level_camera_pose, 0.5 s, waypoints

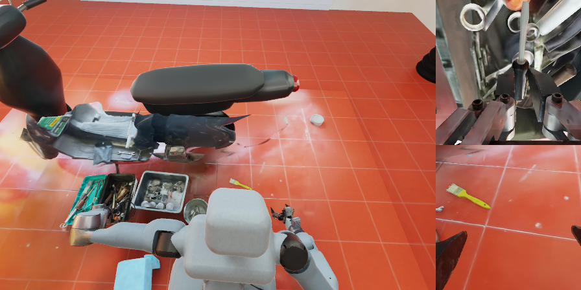R 402 1279 355, -16 58 80, 98 0 19, 101. L -714 1383 357, -18 91 36, -98 -15 -11, 14. Camera 1512, 0 84 54, 100 -1 0
R600820339484558580598500519101 L321846339482591536402485489014

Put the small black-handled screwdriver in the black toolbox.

L318852341484592535401484498000
